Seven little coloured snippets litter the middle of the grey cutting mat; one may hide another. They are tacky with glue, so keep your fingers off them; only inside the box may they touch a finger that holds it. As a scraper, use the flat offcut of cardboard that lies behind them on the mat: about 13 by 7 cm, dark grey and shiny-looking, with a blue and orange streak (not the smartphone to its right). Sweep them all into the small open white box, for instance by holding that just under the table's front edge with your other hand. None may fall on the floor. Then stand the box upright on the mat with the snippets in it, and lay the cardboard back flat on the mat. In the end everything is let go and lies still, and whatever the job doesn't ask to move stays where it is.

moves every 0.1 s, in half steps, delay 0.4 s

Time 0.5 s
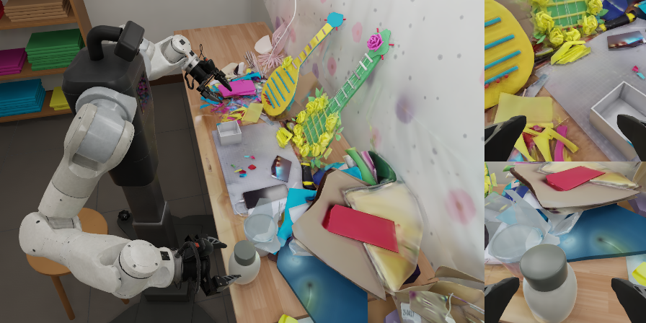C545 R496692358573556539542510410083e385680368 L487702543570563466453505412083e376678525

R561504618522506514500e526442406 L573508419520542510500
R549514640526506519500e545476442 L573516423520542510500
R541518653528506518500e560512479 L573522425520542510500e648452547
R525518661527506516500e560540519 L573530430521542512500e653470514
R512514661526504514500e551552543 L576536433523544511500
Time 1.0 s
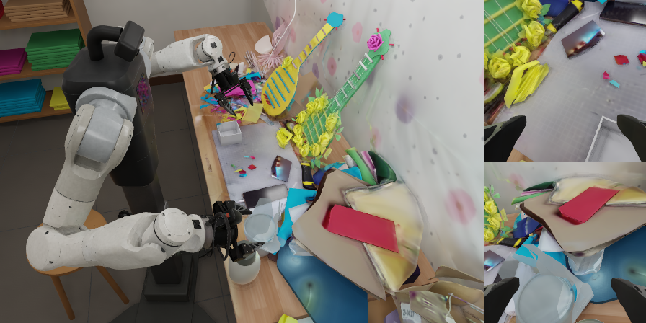C545 R512683377574551544535525410083e394680360 L505703520547576455422512439083e399672549

R504508649524502508500 L577536430520544510500
R506506636524504507500 L576536428520542510500
R502506620522504507500 L573540430520540510500
R501502606519502506500e534514511 L569544431521540512500e626466419
R503502573512502504500e530498483 L553546445519536510500e603458425
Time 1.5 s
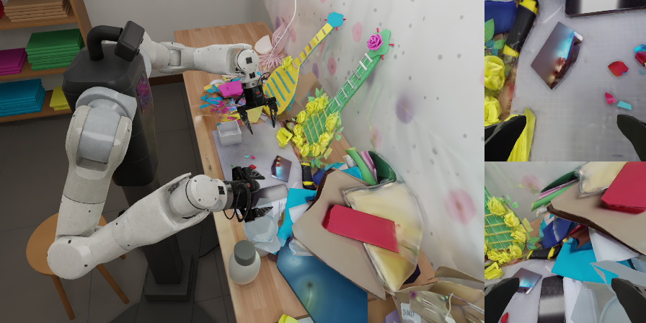C545 R519687409571551549524548415083e404684359 L523711500520588458403512477083e436665554

R498508547505500502500 L543542459518530509500
R500504523 L523538475511520507500
R499502509 L511528483506514504500
Re510492481 L504516499505506502500e516482490
Re509492482 L501504497e509484501
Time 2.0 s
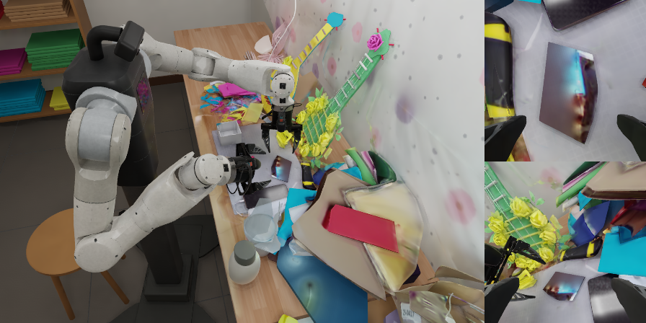C545 R520689434571546553518561423083e411690366 L539722482499595470401504516083e466661535

L505498507
hold
hold
hold
hold
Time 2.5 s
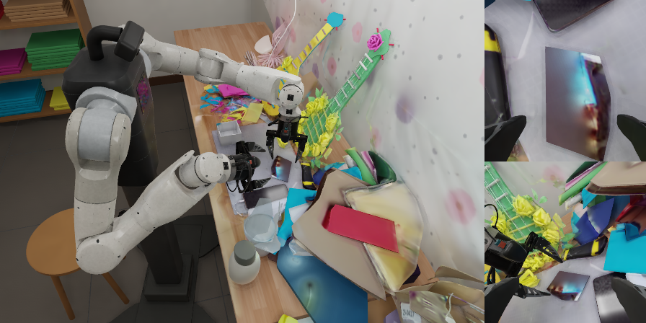C545 R520689436571546554518562423083e413689365 L541726479494597475403500525083e473658528

L501502502
L499506503
L498508505
L495508504e501484510
L497508503e504480511
L499504504
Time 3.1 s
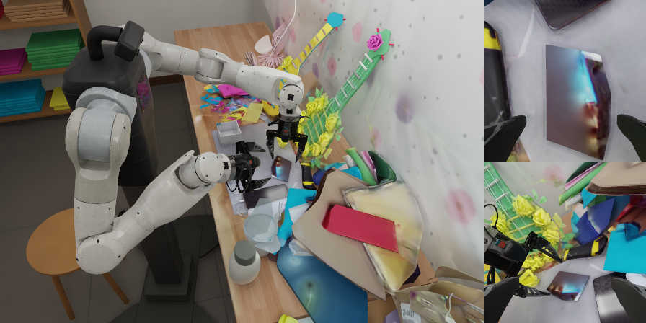C545 R520689436571546554518562423083e413689365 L541727479494597475403500524083e473658528

L499506503
L496506501
L496508501
L494510502e503484508
L494510502e505482509
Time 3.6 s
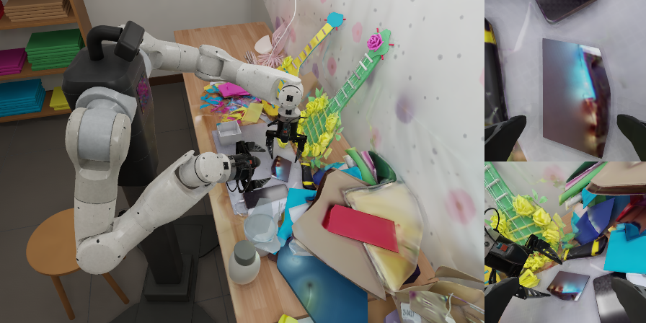C545 R520689436571546554518562423083e413689365 L541728480494597475403500524083e473655530

L500504506
L498504501
L499506503
L497508503
L494508502
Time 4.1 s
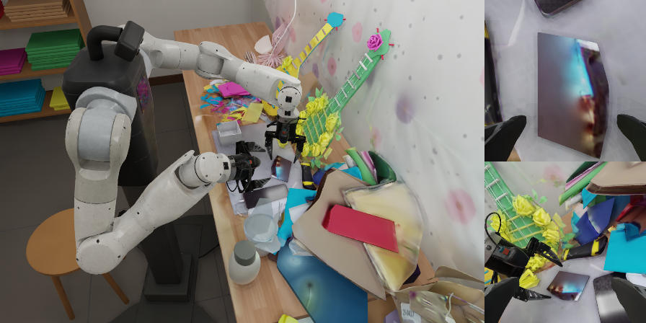C545 R520689436571546554518562423083e413689365 L540730482494597475403500524083e473654531

L496508499e503486503
L497510497e505486502
L501506502
L500508500
L499506498
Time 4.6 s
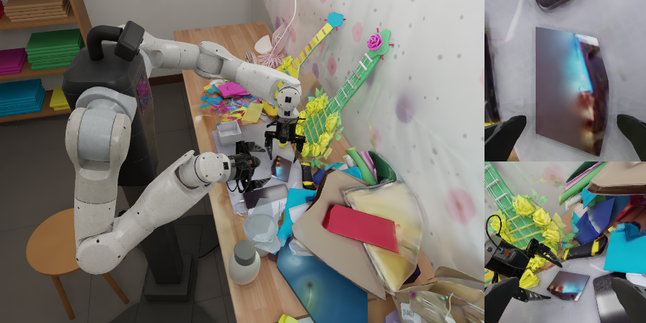C545 R520689436571546554518562423083e413689365 L540731482494597475403500524083e473654531

L497508497
L496508495
L497510497
L499508496e506490498
L499508496e506490498
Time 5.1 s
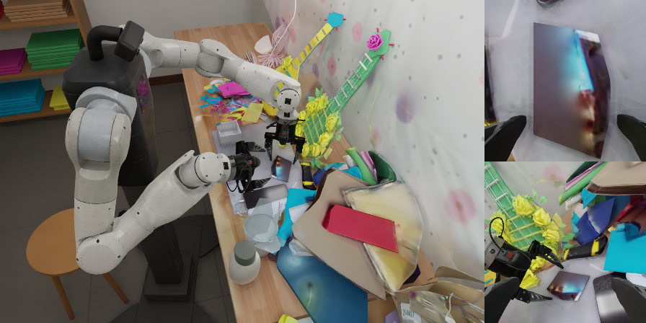C545 R520689436571546554518562423083e413689365 L540733483494597475403500524083e474652532

L501504497
L499506496
L500500500
hold
hold
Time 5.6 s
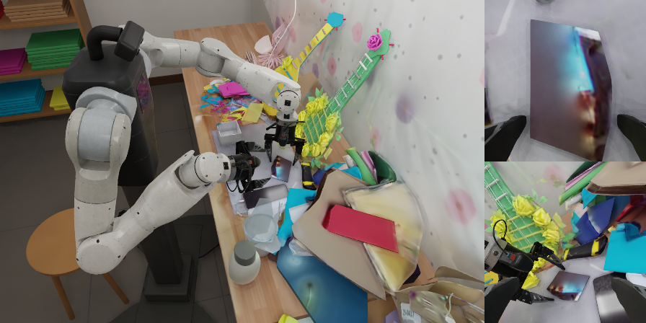C545 R520689436571546554518562423083e413689365 L540734483494597475403500524083e474651531

hold
L499500498500500500474
L499500498500500500474
L500500500500500500485
L500500500500500500489
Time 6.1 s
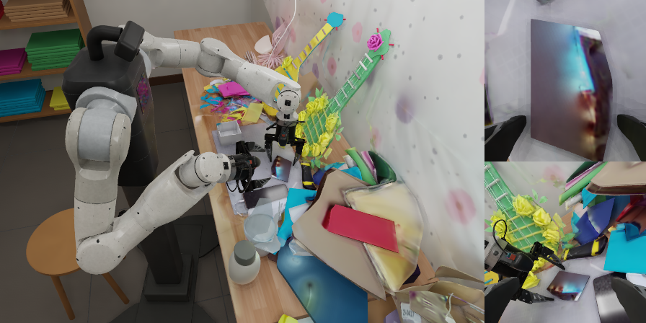C545 R520689436571546554518562423083e413689365 L540735483494597475403500524083e474651531

L500500500500500500489
L500500500500500500489
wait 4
L500494500
L500486500
L496472499499494503490
Re509492484 L491462499498490505490
R501500502501500502500e511492483 L480456498493480511490
R499502504 L470456498490470514490
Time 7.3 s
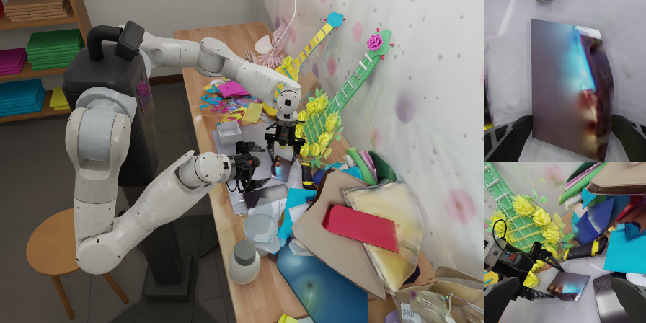C545 R520689436571546554518562423083e413689365 L540734483494597475403500524068e474651532

R495504517503500509500 L460462501488460519490
R488506527505500515500 L451470498485456524490
R486504543509500520460 L447474500484452527490e465498544
R480508552511500526460 L448472497484452527490e459498546
R478508559514498527462e537514532 L450472503487452524490
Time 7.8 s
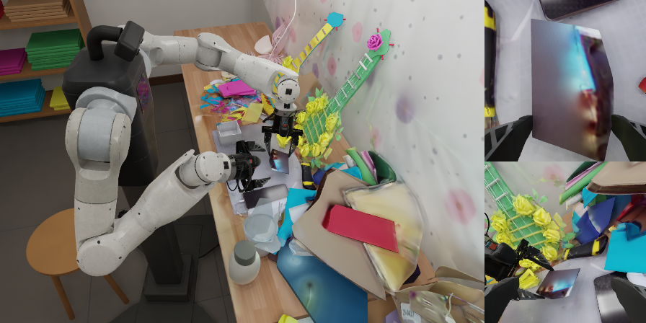C545 R520689437570547554517562424083e414689364 L536724483491595469400492505068e471649538

R479510560514498527481e537512532 L449472499485452524490
R478512559510500528493 L449472499483452525490
R476510559511500530500 L449472499485452524490
R477510561513498529500 L447472500486452526490
R478512559513500529500 L446470504487450528490
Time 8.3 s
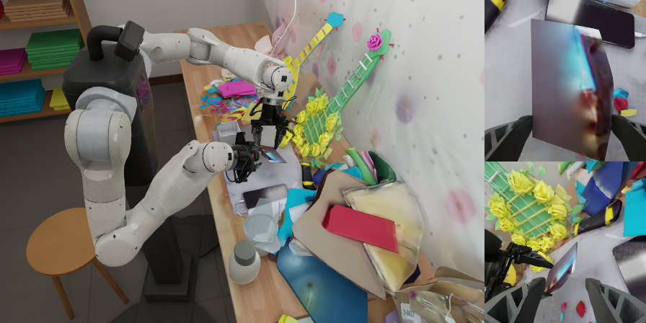C545 R515691448559556559503571430035e421693373 L523717484488586451413467464068e461649549

R480512552511500526500 L447472506487450528490e439450545
R481510547510498522500e532496501 L449474505488452526490e435464538
R485510531506500517500e532492482 L461482503491468518490e452476526
R491510518502500512500 L476490498495484510490
R494506508500500506500 L492494496497494503490
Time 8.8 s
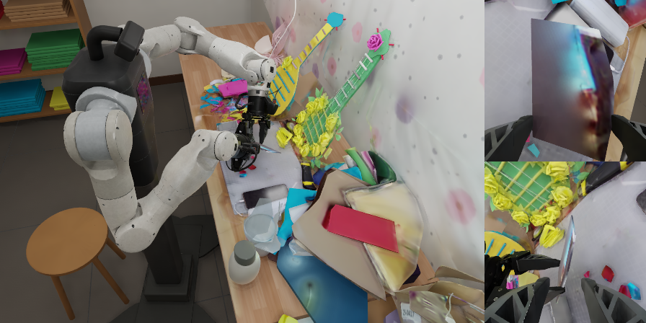C545 R509694463544562565484576437031e428696384 L512710483494577436442445440068e449643559

R496504501e509496490
R497504499e509496488
R497504499
R497504499
R497504499
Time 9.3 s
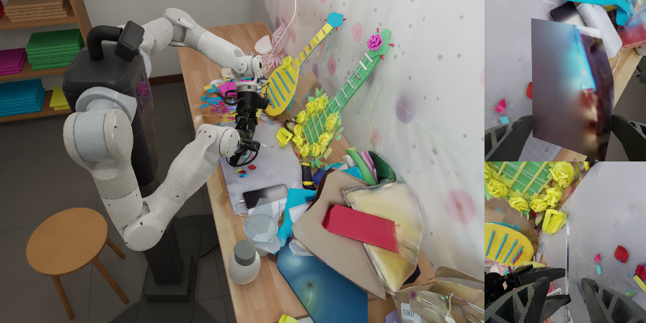C545 R507695469537563568477577441031e432696385 L505707484500573431463436433068e440639564

hold
hold
hold
hold
R503506503
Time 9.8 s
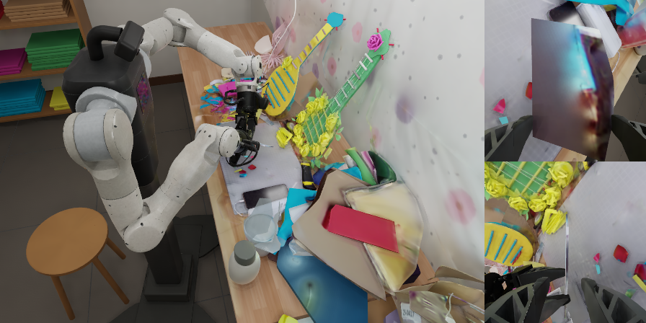C545 R507695469537564568476577441031e432696384 L505707484499572431463436433068e440639564

R505510509
R512520521500500500488
R516526533500500500488e523496498
R516532534501498502493e525496498
R517534530
R512524523
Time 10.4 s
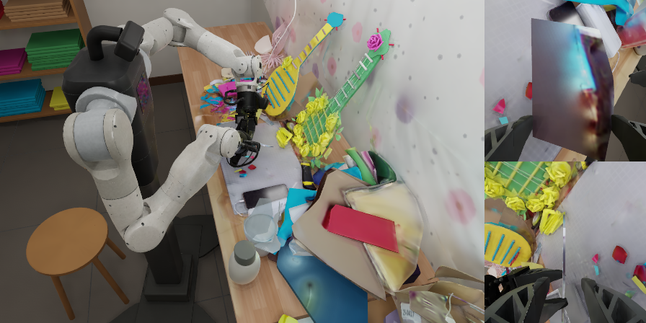C545 R508697470537564567476577440028e433696384 L505707484499572431463436433068e440639564

R507514519
R506506511499500498482
R502502506500500500481
R501498502500500500494
hold
